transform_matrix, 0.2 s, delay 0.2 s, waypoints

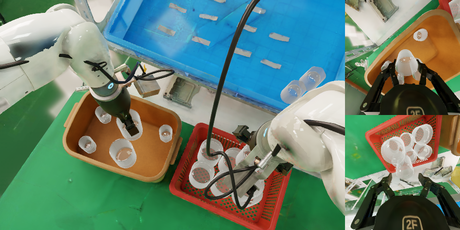R 489 -133 210, 22 -6 -97, 36 93 2, 86. L 484 213 106, 6 -6 -100, -66 -75 1, 66. Camera 248 -7 886, 36 13 -92, 35 -94 0
right matrix: -0.908 0.359 0.216 0.489 0.354 0.933 -0.061 -0.133 -0.223 0.021 -0.974 0.210; gripper: 0.086
left matrix: 0.752 -0.657 0.058 0.484 -0.654 -0.754 -0.064 0.213 0.086 0.010 -0.996 0.106; gripper: 0.066

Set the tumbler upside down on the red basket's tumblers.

right matrix: -0.874 0.474 0.107 0.467 0.483 0.870 0.101 -0.130 -0.045 0.140 -0.989 0.245
left matrix: 0.756 -0.652 0.064 0.484 -0.649 -0.758 -0.060 0.213 0.087 0.004 -0.996 0.176; gripper: 0.025
